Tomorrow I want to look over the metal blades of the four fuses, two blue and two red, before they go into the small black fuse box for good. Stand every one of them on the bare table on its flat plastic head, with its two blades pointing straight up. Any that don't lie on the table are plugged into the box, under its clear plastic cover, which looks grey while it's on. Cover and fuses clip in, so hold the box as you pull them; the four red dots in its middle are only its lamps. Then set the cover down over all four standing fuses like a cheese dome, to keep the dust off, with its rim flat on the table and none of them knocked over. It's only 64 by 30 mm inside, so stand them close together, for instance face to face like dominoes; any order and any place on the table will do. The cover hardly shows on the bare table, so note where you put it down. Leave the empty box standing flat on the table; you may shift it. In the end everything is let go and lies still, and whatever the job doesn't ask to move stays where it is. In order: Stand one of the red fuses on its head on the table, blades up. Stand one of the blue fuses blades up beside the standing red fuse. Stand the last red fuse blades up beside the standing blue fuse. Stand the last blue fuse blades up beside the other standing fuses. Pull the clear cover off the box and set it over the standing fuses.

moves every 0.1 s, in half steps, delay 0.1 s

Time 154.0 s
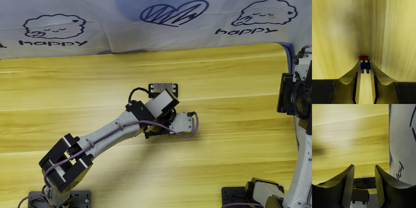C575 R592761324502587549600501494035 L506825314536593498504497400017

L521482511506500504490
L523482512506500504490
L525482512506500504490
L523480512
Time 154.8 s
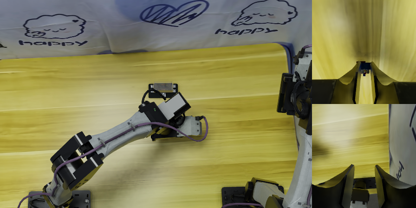C575 R592761324502587549600501494035 L508827312528596498503497400017

L515476519506498492490
L511480517504498494490
L505488510
L505488508
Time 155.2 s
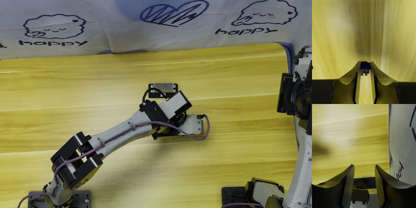C575 R592761324502587549600501494035 L510825314530595499503498400017

L504492504
hold
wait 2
L496506500501500514490
L494512502500500528490
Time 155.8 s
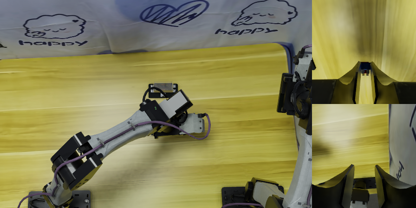C575 R592761324502587549600501494035 L510824315530595500504499400017

L492520501500500538490
L485530491497500548490
L475532482495500554490
L473528482494500556490
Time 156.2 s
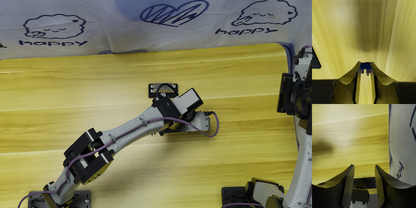C575 R592761324502587549600501494035 L512826317514599501504500400017

L467524482494500556490
L463522482494500558490
L461522479494500556490
L461522479495500554490
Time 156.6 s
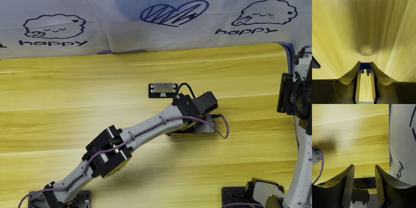C575 R592761324502587549600501494035 L513829317492600501505501400017

L459516479493500546490
L461512479494500534490
L465510482494500524490
L473508482495502518490
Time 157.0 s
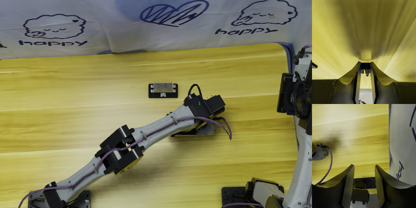C575 R592761324502587549600501494035 L510831317479598499506501400017

L479510485495502516490
L479510485495502514490
L481510485495502514490
L483510487495502512490
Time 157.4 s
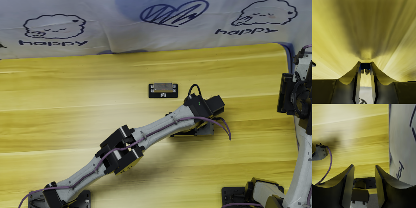C575 R592761324502587549600501494035 L510831316478598499506501400017

L483510487495502512490
L485510487495502512490
L489508489497502510490
L493504492498502506490
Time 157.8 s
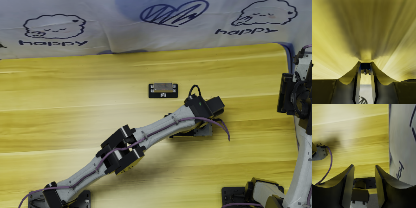C575 R592761324502587549600501494035 L508832315474596498505499400017

L496500498
hold
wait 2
L498498502500500500520
L498498502500500500520
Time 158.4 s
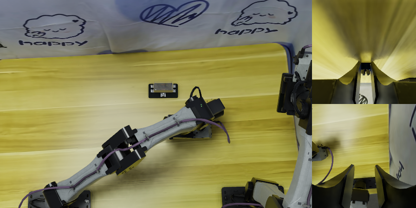C575 R592761324502587549600501494035 L508833315473596498505499400018

L498498500500500500517
hold
hold
hold
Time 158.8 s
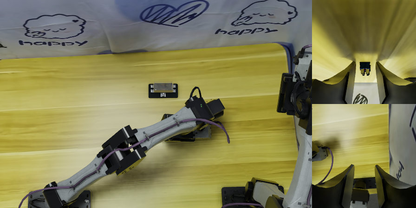C575 R592761324502587549600501494035 L507833314472596497505499400035

L502496502
R485504511504484500500 L512476503501500492500
R469508522508468501500 L522456501501500488500
R458516529512460501500 L528428504502500476500
R450516537516454501500 L532406504502500466500
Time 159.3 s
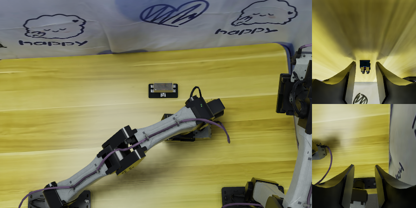C575 R589764325498588548600500503035 L508830315474596498505499400035

R456510537518458501500 L526402500502500464500
R453512543520454503500 L521404509501502452507
R449518547522450505500 L513420519499502446507
R441528550522444507500 L510440537500504438512
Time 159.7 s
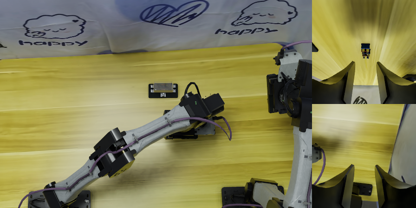C575 R584768328488586550597501523035 L508818315487599498506499400042

R437532552524442508500 L519450553504504432509
R434538554526440508500 L526456560507506426513
R434544554525438510500 L534456560511508425508
R434546554525438512500 L538454561511510423511
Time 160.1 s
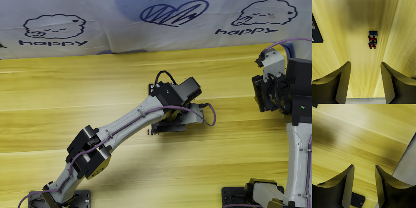C575 R576777333472583548588503547035 L502814321510599496509495400057

R432548556525438512500 L540450563513512421507
R430546558523438514500 L540450567515512421511
R428544556521438515500 L538448567517512421507
R430538554521438515500 L540444567517512421510
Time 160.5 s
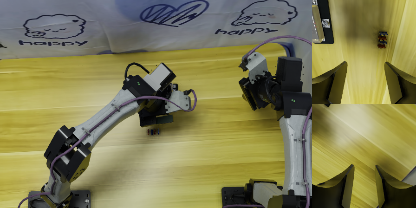C575 R569786339456578543572503569035 L498813327536593496509493401070

R429536550521438517500 L540440567519514419507
R429530546519436517500 L538438569521514419510
R427526541515436519500 L534438568523514419506
R427528539515438519500 L534448568523514421507
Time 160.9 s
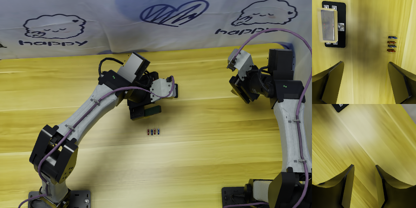C575 R561794344441574532551503586035 L496813335560580497509490401081

R427524541517438521500 L532458568525514421500
R427526537515438523500 L530476568527514422500
R430528534513440523500 L528490568529514422500
R445516519507454518500 L532482556528514438500
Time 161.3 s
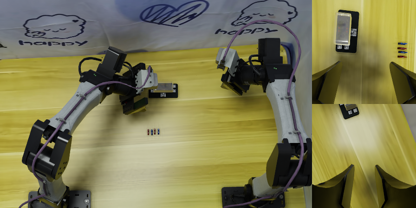C575 R553800353429568518525500597035 L494816341580560500509489401085

R447516507503456518500 L530480556526514440500
R448514503499458518500 L527474552526514444500
R448520503497460518500 L519476547522512445500
R458518491493472516500 L516484537519510459500
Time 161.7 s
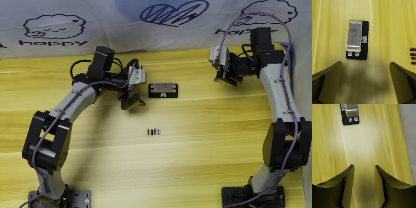C575 R548804357424565507506496600035 L494820347590543502506492401085

R471510480491482513500 L520484525518510469500
R479498481491490511500 L523484517518512475500
R481496483491492511500 L521482513515510479500
R481498485491494509500 L517486509513510483500
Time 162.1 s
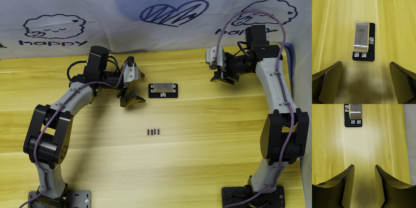C575 R547806357423564503500496600035 L494821350593536503506494400085

R481498485489494509500 L518490507511510485500
R481498487489496509500 L516494507511510485500
R483498487489496509500 L516498507511508485500
R485500487490496507500 L516496507513508487500
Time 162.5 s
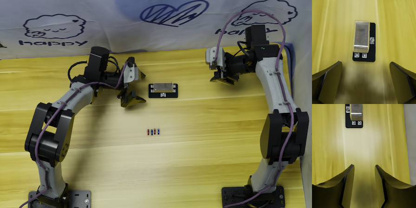C575 R546805356422563501499497600035 L494823349593536503505494400085

R489500489492498505500 L516488507513508487500
R494500494 L515482511513508487500
R498500496 L513480511513508487500
L513482509511508487500
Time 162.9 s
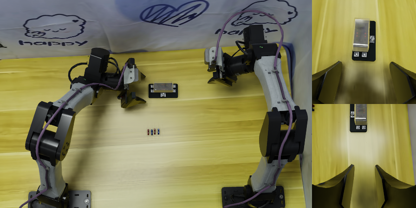C575 R544805355421561498498500600035 L494824349593536503505494400085

L513482509511508487500
L515482509511508487500
L513482509511508489500
L509482509511506491500
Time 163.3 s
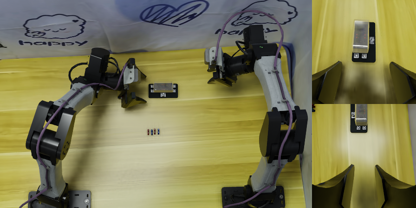C575 R544805355420561498498500600035 L495824349594533501503496400085

L507484508508504493500
L505488508506502496500
L504494506
L500498506
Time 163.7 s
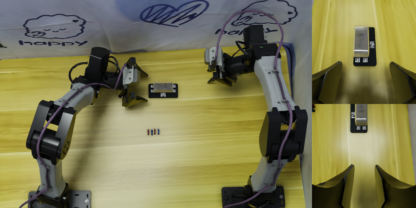C575 R544805355420561498498500600035 L496822350595530500501498400085

L500498506
L500498504
hold
hold
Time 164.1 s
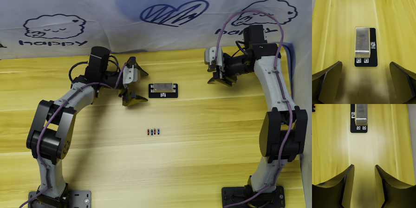C575 R544805355420561498498500600035 L496822350596530501501499400085

hold
L506508500500498494500
L512516501501498488500
L516524497499500482500
L517530489497500480500
L521524489497502478500
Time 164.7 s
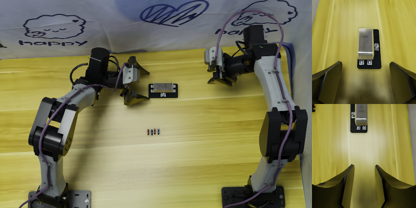C575 R544805355420561498498500600035 L498825352597524502502499400085

L521512491501502478500
L519502491503502480500
L515496489503502486500
L511492489503502492500
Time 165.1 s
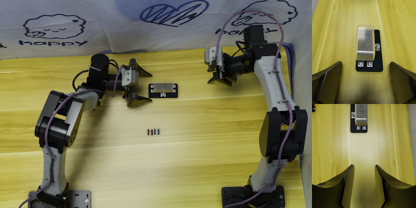C575 R544805355420561498498500600035 L500828352599515502502499400085

L507498488
L505510486
L503516484
L503522484
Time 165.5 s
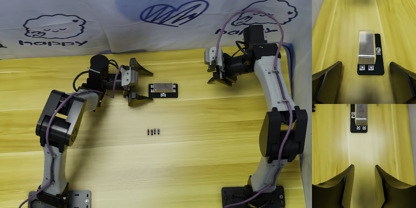C575 R544805355420561498498500600035 L501827352599513502502501400085

L503524484
L503524484
L503520484
L503514484
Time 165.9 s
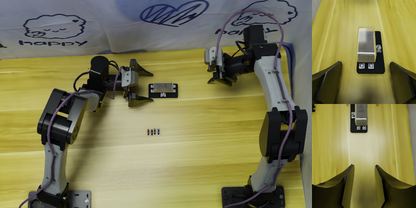C575 R544805355420561498498501600035 L500829352599513502502501400085

L503510484
L503510484
L503510484
L503510486
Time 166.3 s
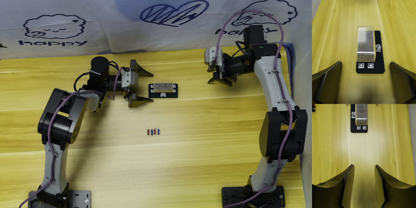C575 R544805355420561498498501600035 L501829352599513502502501400085

L501508490
L501508492
L498508494
L498508496
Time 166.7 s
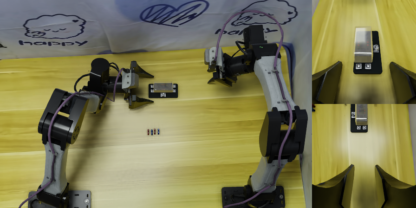C575 R544805355421561498498501600035 L501829351599512502502501400085

L500508496
L498508496
L498508496
L498508496
L498508496
L498508496
L498506496
R470504498500500500511 L500504496
R440508496502500500511 L500502498
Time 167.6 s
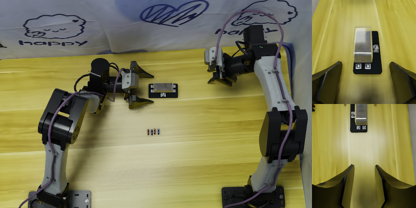C575 R544806355421561498498500600039 L501829351599512502502501400085

R414510495502498500507
R406508496504500502512 L500502498496500500460
R409506506506502502512 L500502498496500500460
R415510511508506503507 L498500506500496502460
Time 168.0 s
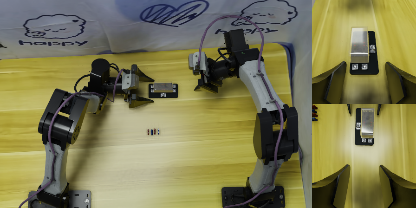C575 R531812351421561493495504600057 L501830349599512499500499400051

R441498516508506503500 L495500510500496502460
R443502514508506503505 L495500510500496502460
R447502517506506502505 L495500510502496502460
R443510510506504502500 L495500510
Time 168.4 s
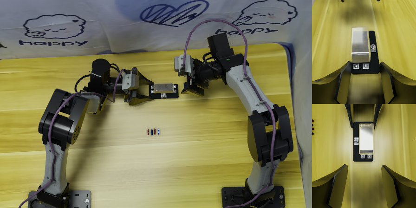C575 R522814352421561496496502600061 L501830349599512499499499400051

R447510509 L495500510
R455514509 L495500510
R463514512 L495500510
R467512510 L495500510
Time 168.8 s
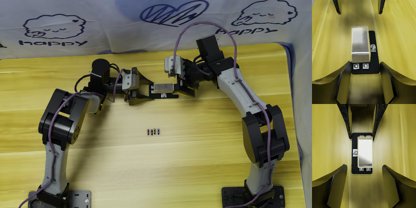C575 R515815352421561497496501600061 L501830349599512499499499400051

R469510508 L497500510
R472508506 L495500510
R474508506 L495500510
R474508506 L495500508
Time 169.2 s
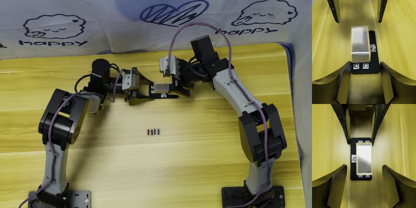C575 R512816352421561497497501600061 L501830349599512499499499400051

R480510507 L495502510
R484510507 L495504510
R488506507 L495504510
R490504505 L497504510
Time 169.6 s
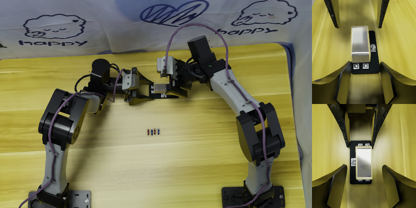C575 R511817352421561497497501600061 L501830349599512499499499400051

R490504503 L497504510
R490504503 L495504510
R490504503 L495504508
R492504503 L495502510
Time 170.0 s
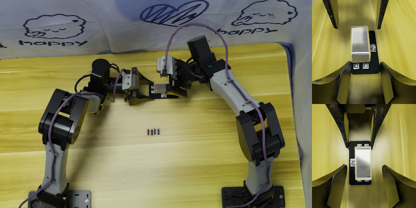C575 R510817352421561498497500600061 L501830349599512499499499400051

R496502502 L495504510
L497504510
L497504510
L495504510
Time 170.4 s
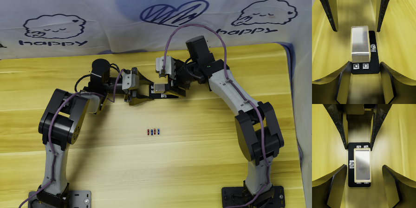C575 R509818353421561498497500600061 L501830349599512499499499400051

L495502510
L495504510
R494508496 L497504510
R491516491500496500500 L497504510
R489516491 L495504510
R490516495500496500496 L495502510
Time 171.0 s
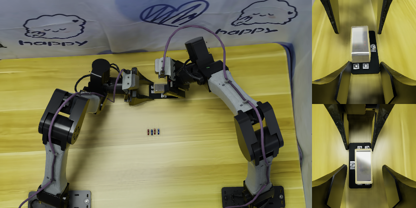C575 R508819352421561497496500600061 L501830349599512499499499400051

R494516498 L495504510
R496516500 L495504510
R498518500 L497504510
R498518502 L497504510
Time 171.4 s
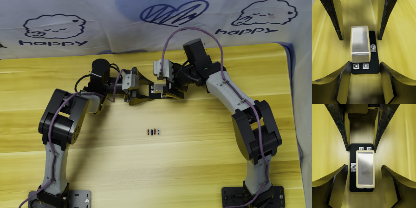C575 R508822351421561496496501600058 L501830349599512499499499400051

R498518502 L497502510
R498512502 L495502510
R498506500 L495502510
L495504508
